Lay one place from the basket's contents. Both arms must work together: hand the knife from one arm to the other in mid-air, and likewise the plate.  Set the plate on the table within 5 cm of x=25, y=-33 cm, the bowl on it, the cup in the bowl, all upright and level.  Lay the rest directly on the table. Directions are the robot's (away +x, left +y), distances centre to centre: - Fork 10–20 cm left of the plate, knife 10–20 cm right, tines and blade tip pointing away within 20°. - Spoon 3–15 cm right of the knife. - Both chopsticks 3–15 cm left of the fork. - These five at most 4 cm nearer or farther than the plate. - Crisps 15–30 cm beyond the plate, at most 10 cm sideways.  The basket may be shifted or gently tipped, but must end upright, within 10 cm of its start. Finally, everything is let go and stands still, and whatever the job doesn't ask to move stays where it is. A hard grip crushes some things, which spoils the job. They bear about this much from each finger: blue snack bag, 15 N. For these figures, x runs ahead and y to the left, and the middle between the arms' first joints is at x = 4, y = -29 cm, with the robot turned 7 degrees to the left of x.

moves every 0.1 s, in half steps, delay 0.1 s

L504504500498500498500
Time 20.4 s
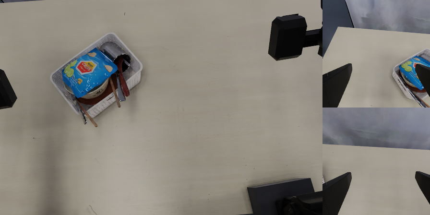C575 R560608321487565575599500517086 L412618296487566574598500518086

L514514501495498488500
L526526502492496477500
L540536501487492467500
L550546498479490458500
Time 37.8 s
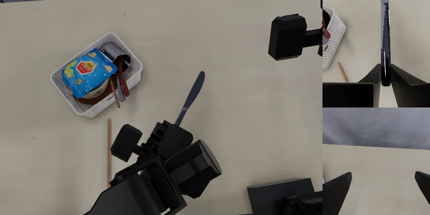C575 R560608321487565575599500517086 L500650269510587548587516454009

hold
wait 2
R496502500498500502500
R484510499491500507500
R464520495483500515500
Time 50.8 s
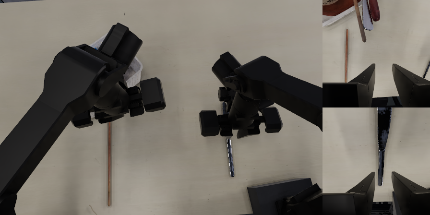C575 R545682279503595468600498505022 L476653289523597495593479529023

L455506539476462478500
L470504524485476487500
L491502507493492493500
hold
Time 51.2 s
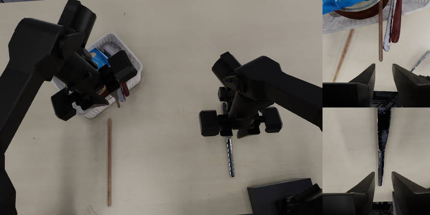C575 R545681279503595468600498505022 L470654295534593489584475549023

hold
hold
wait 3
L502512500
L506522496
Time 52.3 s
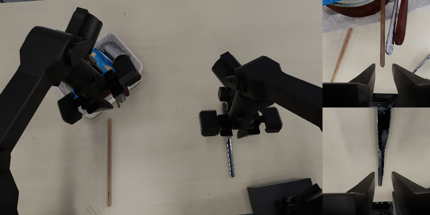C575 R545681279503595468600498505022 L472661293534594489584476549023

L508524497
L510526497
L506516498
L500506500
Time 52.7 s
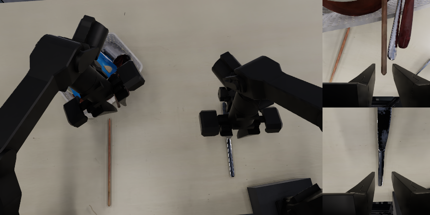C575 R545681279503595467600498505022 L473665293534594489584475549023

L500500500500498500477
L498500500500498500477
L498500500500500500491
hold
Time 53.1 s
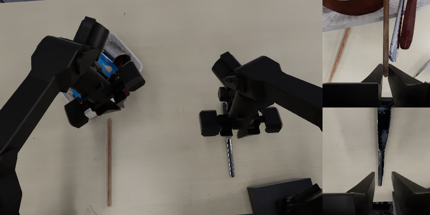C575 R545681279503595467600498505022 L473665293534594489583476550005

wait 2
L508484481
L515472459
L525458436
L528450424
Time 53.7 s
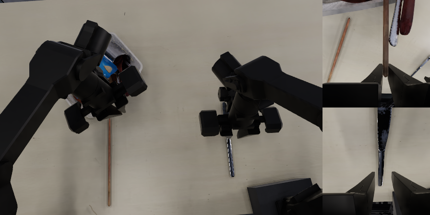C575 R545681279503595468600498505022 L476660286534594489583475549004

L531444416
L533442414
L530434420
L526424426
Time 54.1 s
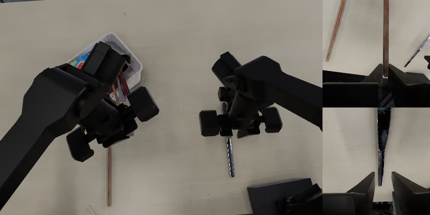C575 R545681279503595468600498505022 L483646268534594489584476549004

L511422441500500502496
L496426452502502506496
L492458477
L496486494
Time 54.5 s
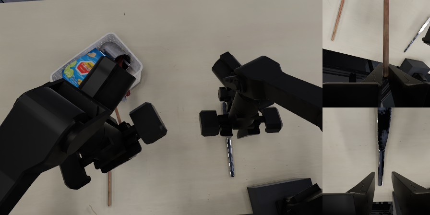C575 R545681279503595468600498505022 L483634260531595490585478548004

hold
hold
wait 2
L500510494500502504496
L503532482501508512496
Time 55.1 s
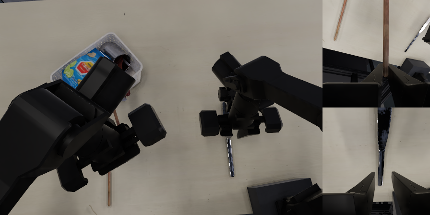C575 R545681279503595468600498505022 L483634260530595489585478548004

L503562468502514526496
L498586454507520539496
L491600443512526547496
L481606438518532550496
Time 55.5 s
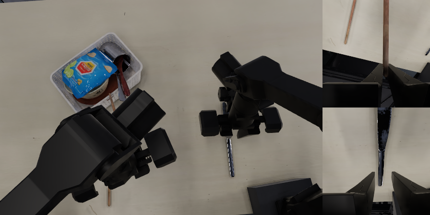C575 R545681279503595468600498505022 L483650251505599491594498535004

L469600441524536550496
L460590447528538546496
L457576456531536541496
L461560467530532532496
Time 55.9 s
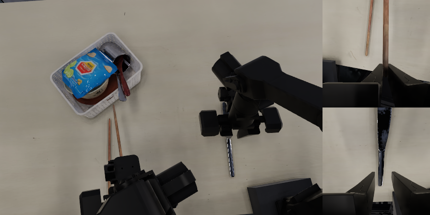C575 R545681279503595468600498505022 L476668239473596512596525512004

L468542479524526522496
L479522490515516513496
L492508497506506504496
hold
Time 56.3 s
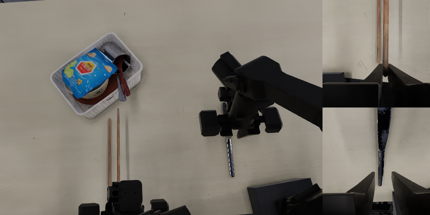C575 R545681279503595468600498505022 L471674237466590527594534503004

hold
hold
hold
L500510500
L502524500
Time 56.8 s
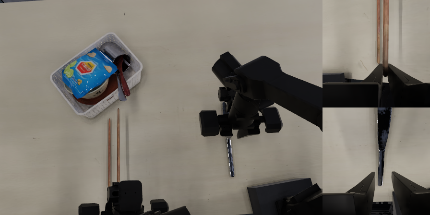C575 R545681279503595468600498505022 L471675237466590527594534503004

L500522500
L500524500
L498526500
L498524500
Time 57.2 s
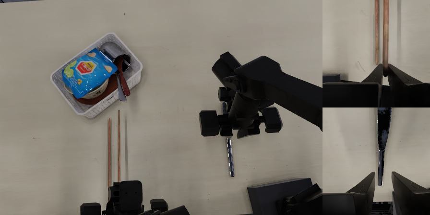C575 R545681279503595468600498505022 L471679237466590527594534504004

L500524500
L498526500
L498522500
L500522500
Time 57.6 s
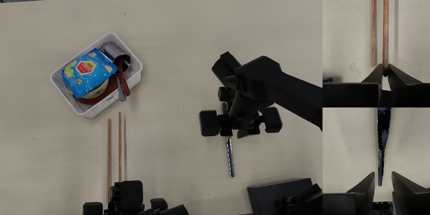C575 R545681279503595468600498505022 L471684237467590527594534504004

L500528500
L496524498
L500522500
L500522500
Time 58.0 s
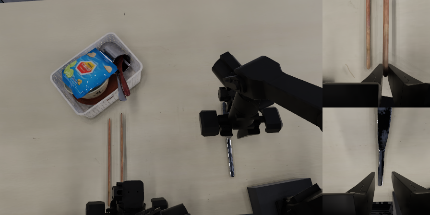C575 R545681279503595468600498505022 L471689237466590527594534504004

L498524500
L500514500
L498504500
L500500500500500500515
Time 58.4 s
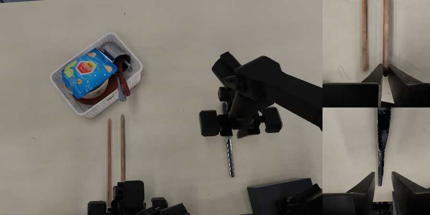C575 R545681279503595468600498505022 L471691237466590527594534504004

L498500500500500502515
L500500500500500500513
hold
hold
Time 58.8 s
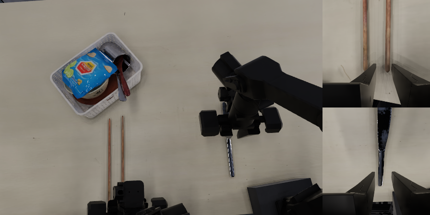C575 R545681279503595468600498505022 L471691237466590527594534504019

hold
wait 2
L502480496
L506458494
L509450493
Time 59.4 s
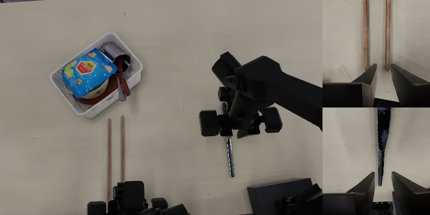C575 R545681279503595468600498505022 L472688236466590527594534504019

L509454493
L506474496
L502490498
hold
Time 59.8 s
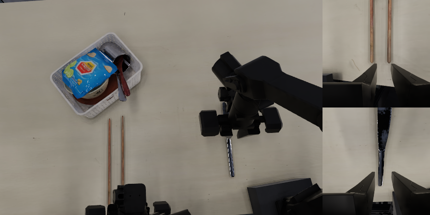C575 R545681279503595468600498505022 L473682235466590527594534504019

hold
hold
L496498506500498502500
L485492515500490502500
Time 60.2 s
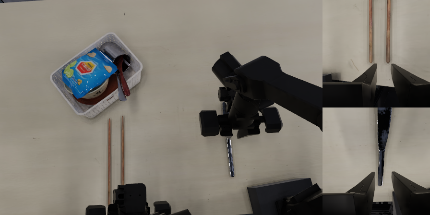C575 R545681279503595468600498505022 L473682235466590527594534504019

L468484530500476500500
L451474540500464500500
L434466545500456500500
L420462542500450500500
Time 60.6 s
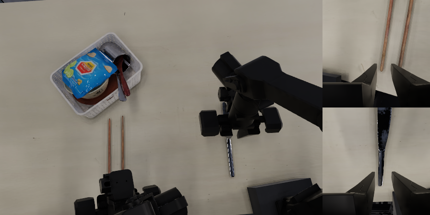C575 R545681279503595468600498505022 L464677243460590518590535524019

L409460537500444500500
L404458526500442500500
L401460514500440500500
L404462502500442500500
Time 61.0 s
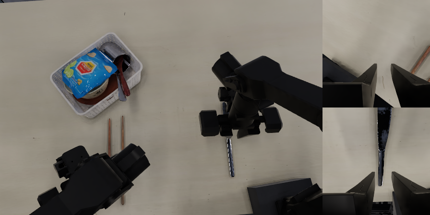C575 R545681279503595468600498505022 L442668248456590499571535562019

L410464493500446500500
L423468486500452500500
L439474481500460500500
L457480483500470500500
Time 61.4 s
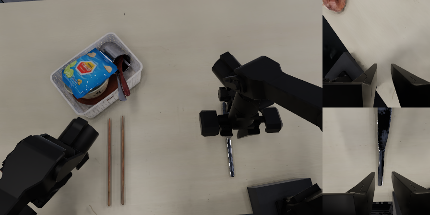C575 R545681279503595468600498505022 L429662246459590486550535579019

L475488490500482500500
L488496497500492500500
L498498500
hold
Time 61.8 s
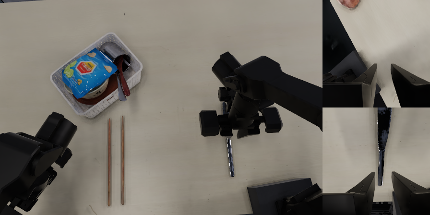C575 R545681279503595468600498505022 L426661245460590483543535583019

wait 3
R487498509504500502500
R451490534513504509500
R403478564523508518500
R357462581528512528500
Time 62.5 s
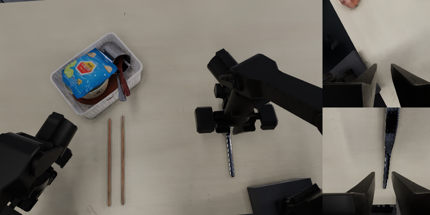C575 R536680285498597475600503503022 L426661245460590483543535583019

R323442580527512538500
R306426565525512544500
R306416543518510546500
R326414520513506543500
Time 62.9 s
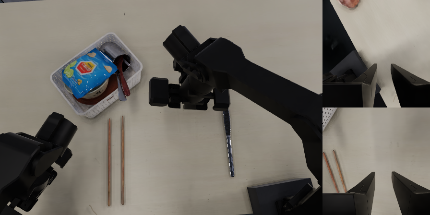C575 R499667298470595494595530497022 L426661245460590483543535583019

R361424505507502535500
R414452497502500522500
R466480497499500508500
R494496500
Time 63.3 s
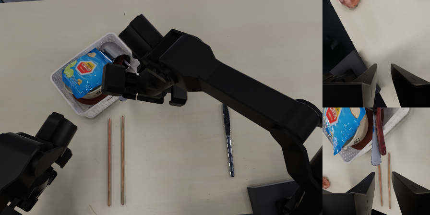C575 R480657299454589497589546497022 L426661245460590483543535583019

hold
hold
hold
R492510501500500502506
R484518503502500502506
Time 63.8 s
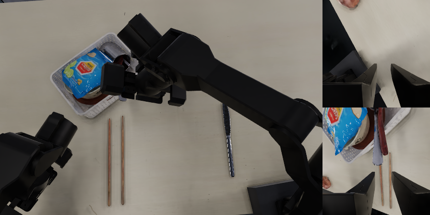C575 R479658299454589497589546498027 L426661245460590483543535583019

R480524500
R480524500
R480524502
R482526503
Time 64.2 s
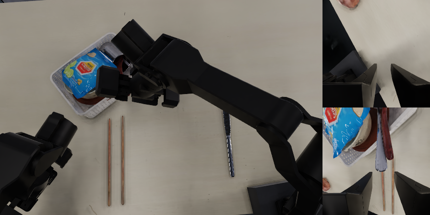C575 R475662299454589497589546498029 L426661245460590483543535583019

R484524503
R486524501
R490518499
R496508498
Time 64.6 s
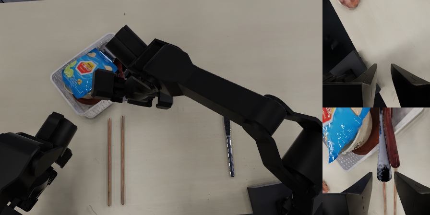C575 R473666300454589497589546498029 L426661245460590483543535583019

hold
R500502502500502500471
R500502500500500500471
R502502500500500500484
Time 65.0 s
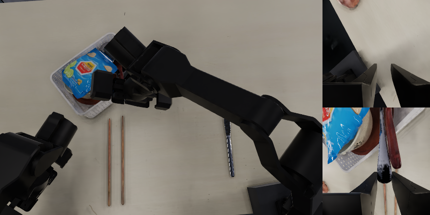C575 R472666299454589498589546498015 L426661245460590483543535583019

R502502500498500500486
R502502500498500498486
R500500500500500498486
R508488479
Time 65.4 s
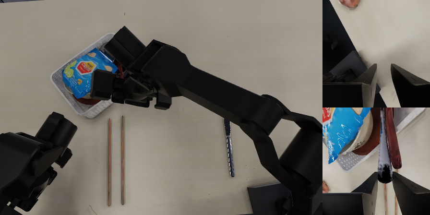C575 R472666299454589497589546498015 L426661245460590483543535583019

R513476457
R519462435
R522452424
R525446418
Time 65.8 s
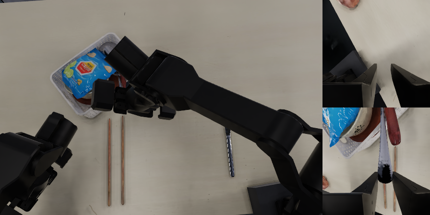C575 R476659288454589498589546498015 L426661245460590483543535583019

R525448416
R522434424
R522426430
R524418428
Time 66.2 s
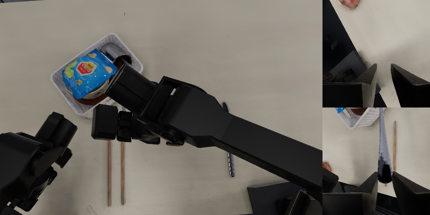C575 R480644271454589497589546498015 L426661245460590483543535583019

R524418424
R527424418
R529430414
R526442422
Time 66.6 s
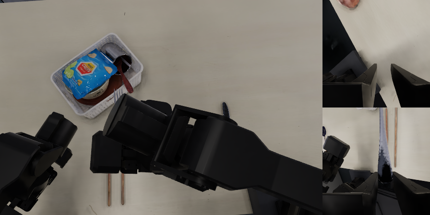C575 R486629254454589498589546498015 L426661245460590483543535583019

R524448432
R513470465
R505490490
hold
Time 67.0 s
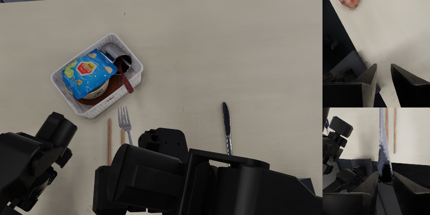C575 R488624248454589499589546498015 L426661245460590483543535583019

hold
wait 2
R494518500502502496490
R480562498507504485490
R468618495515504467490
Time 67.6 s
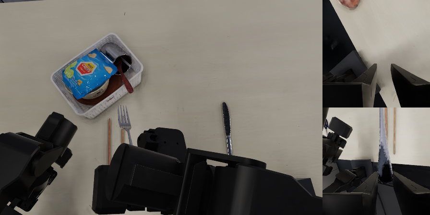C575 R486628248457590501590543498015 L426661245460590483543535583019

R469666491524506456490
R481688484532504450490
R497688482538502453490
R513666483539498461490
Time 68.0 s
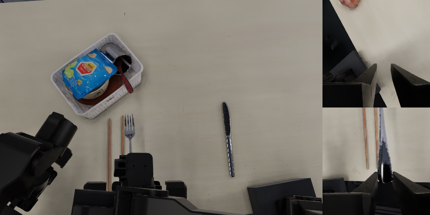C575 R482663245489597521599511502015 L426661245460590483543535583019

R521630486536496471490
R517580491524496482490
R508530499511500493490
R502504500
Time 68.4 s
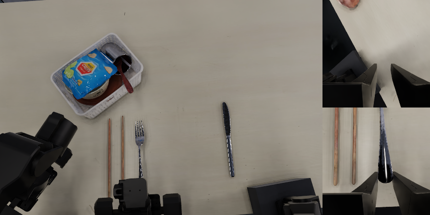C575 R486681243501593537600496506015 L426661245460590483543535583019

hold
hold
hold
R498510500
R498524498
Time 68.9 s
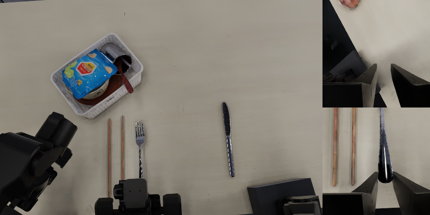C575 R485681243501593538600497505015 L426661245460590483543535583019

R500532498
R500532498
R500530498
R502530498
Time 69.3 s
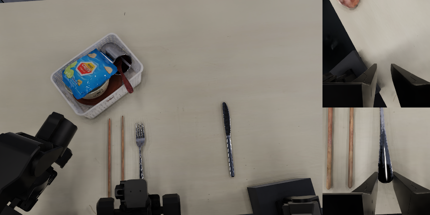C575 R485687243501593538600497505015 L426661245460590483543535583019

R502530496
R502518498
R502508500
R502502500498500500515
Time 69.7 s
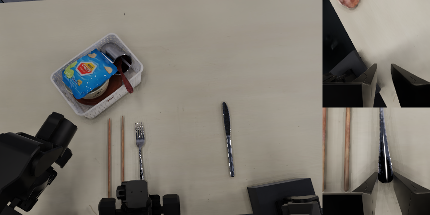C575 R485691242501592538600497505015 L426661245460590483543535583019

R502502500498500500515
R502502500500500498514
hold
hold
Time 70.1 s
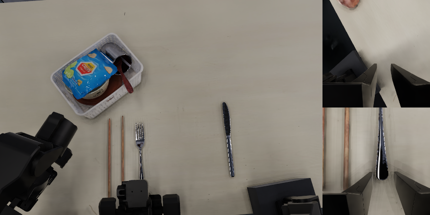C575 R485691242501593538600496505028 L426661245460590483543535583019

hold
hold
R500472494
R501442490498498500500
R505422510496494502500
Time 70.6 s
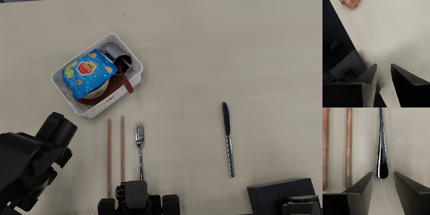C575 R486684242501593537600496506028 L426661245460590483543535583019

R513420533494492502500
R518422554492490501500
R517426560492488501500
R519428562492488501500
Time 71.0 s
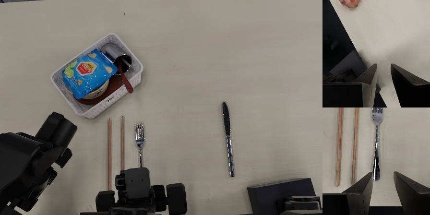C575 R488669252498595532599498513028 L426661245460590483543535583019

R517428562492488503500
R516438553492488501500
R514448545494490502500
R508472525496494502500
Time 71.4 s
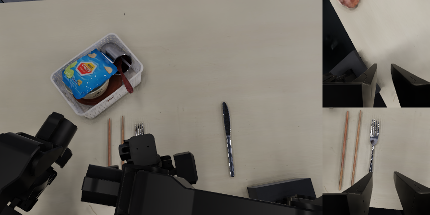C575 R491658261495596527598500520028 L426661245460590483543535583019

R503490508
hold
hold
hold
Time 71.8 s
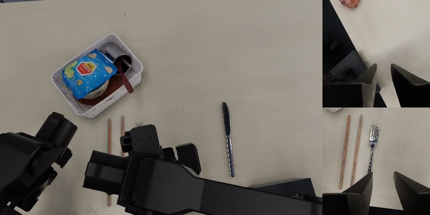C575 R491657262494596526598500521028 L426661245460590483543535583019

hold
R495500508
R482500531500496500500
R465500561498492504500
R454502593498486506500
R453502617499484508500
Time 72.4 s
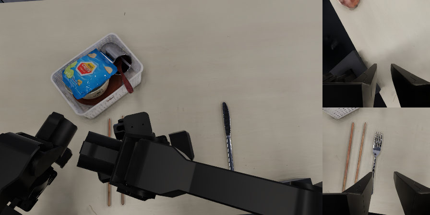C575 R485657273491597524597503525028 L426661245460590483543535583019

R459504633501484508500
R471506638505484508500
R482506629505484508500
R492504606506488506500
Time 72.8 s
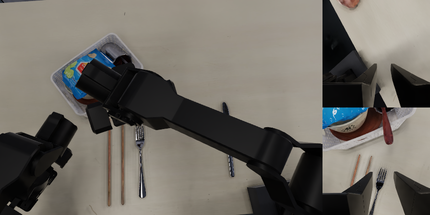C575 R479659302483596524593508537028 L426661245460590483543535583019

R497502566504492502500
R500500526
R500500504
hold
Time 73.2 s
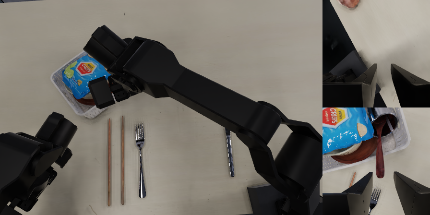C575 R479660307481595524592508539028 L426661245460590483543535583019

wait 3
R498510506
R493522509
R489528509
R489530509500502502500
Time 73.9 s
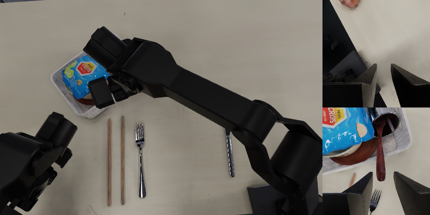C575 R478664309481595524592508539028 L426661245460590483543535583019

R492524505
R493524507
R493526507
R491530507
